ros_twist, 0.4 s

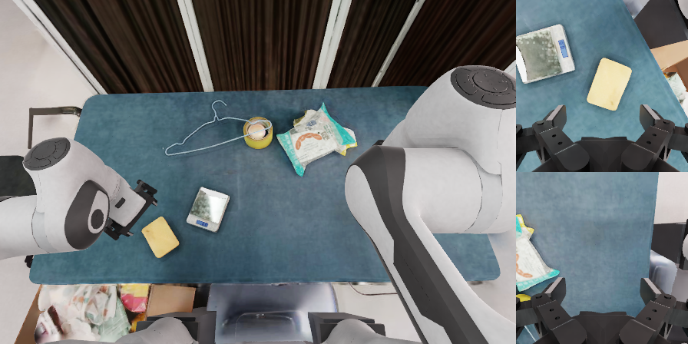R 331 -247 321, 2 1 -100, -100 -1 -2, 85. L 310 301 184, -5 -4 -100, -85 53 2, 85. Camera 128 -26 878, 41 3 -91, 1 -100 -3

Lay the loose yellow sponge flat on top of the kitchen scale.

right_twist: {linear: {x: 0.000, y: 0.000, z: 0.000}, angular: {x: 0.00, y: 0.00, z: 0.00}}
right_gripper: {position: 0.085}
left_twist: {linear: {x: -0.013, y: 0.020, z: -0.113}, angular: {x: -0.06, y: 0.01, z: -0.42}}
left_gripper: {position: 0.085}
